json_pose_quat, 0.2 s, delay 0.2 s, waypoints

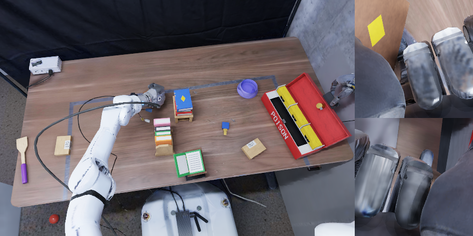R 511 -672 154, -29 -3 -96, -78 58 22, 54, tips -57 -134 241, -55 -199 241, -25 -147 137, -3 -149 134, 15 -155 126. L 744 95 25, 78 23 -58, 30 -95 2, 63, tips -79 131 229, -82 209 228, -35 153 129, -16 156 127, 5 164 120. Camera 117 77 1038, 43 -8 -90, -18 -98 0
{"right": {"position": [0.511, -0.672, 0.154], "rotation": [0.134, 0.454, -0.879, -0.054], "gripper": 0.054, "thumb": [-0.057, -0.134, 0.241], "index": [-0.055, -0.199, 0.241], "middle": [-0.025, -0.147, 0.137], "ring": [-0.003, -0.149, 0.134], "little": [0.015, -0.155, 0.126]}, "left": {"position": [0.744, 0.095, 0.025], "rotation": [0.062, -0.878, -0.138, -0.455], "gripper": 0.063, "thumb": [-0.079, 0.131, 0.229], "index": [-0.082, 0.209, 0.228], "middle": [-0.035, 0.153, 0.129], "ring": [-0.016, 0.156, 0.127], "little": [0.005, 0.164, 0.120]}}

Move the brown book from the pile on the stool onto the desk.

{"right": {"position": [0.511, -0.673, 0.153], "rotation": [0.135, 0.454, -0.880, -0.048], "gripper": 0.055, "thumb": [-0.057, -0.135, 0.241]}, "left": {"rotation": [0.063, -0.878, -0.137, -0.454], "gripper": 0.089, "index": [-0.082, 0.208, 0.228]}}
